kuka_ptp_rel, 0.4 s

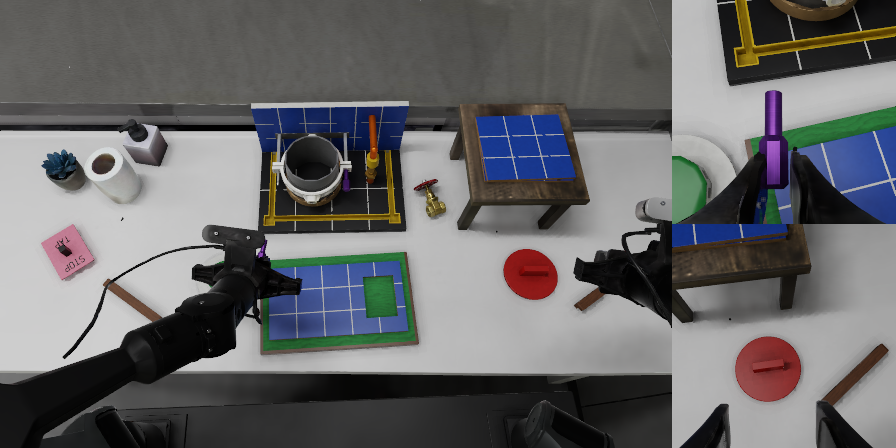R joints -31 47 -54 15 67 -23, 203 -358 282, 59 -10 -80, -16 -99 0, 37. L joints -51 81 -36 54 28 -84, 267 123 131, 62 -12 -78, -18 -98 1, 12. Camera 3 5 849, 42 -1 -91, -2 -100 0

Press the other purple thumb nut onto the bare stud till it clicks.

R: GRIP(36.9)
L: PTP_REL {A1 4.04, A2 9.05, A3 -8.24, A4 -0.26, A5 -1.68, A6 -1.08}
L: GRIP(0.0)
